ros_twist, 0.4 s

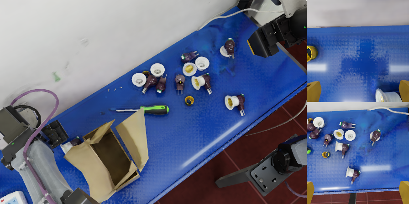R 271 -279 321, 48 -2 -88, -4 -100 0, 93. L 453 314 74, 39 7 -92, 0 -100 -7, 83. Camera 129 149 816, 30 -21 -93, -58 -82 0

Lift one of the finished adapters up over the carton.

right_twist: {linear: {x: 0.000, y: 0.000, z: 0.000}, angular: {x: 0.00, y: 0.00, z: 0.00}}
right_gripper: {position: 0.093}
left_twist: {linear: {x: -0.036, y: -0.051, z: 0.001}, angular: {x: -0.14, y: 0.42, z: 0.13}}
left_gripper: {position: 0.082}
